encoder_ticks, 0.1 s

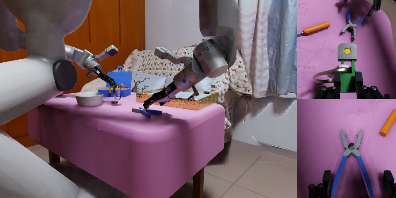R joints 24 85 -110 -85 33 -54 6, 130 -339 43, 37 73 -57, 89 -46 0, 68. L joints -33 24 72 -78 -35 19 -56, 245 -106 93, -37 -83 -42, -89 17 43, 18. Camera -518 -566 180, 92 35 -17, 36 -93 -1
2320,3019,795,1084,2426,1436,2119,68,1672,2325,2863,1163,1646,2262,1411,18

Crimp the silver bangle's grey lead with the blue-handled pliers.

2311,3012,789,1100,2423,1423,2111,69,1672,2325,2863,1163,1647,2262,1411,0
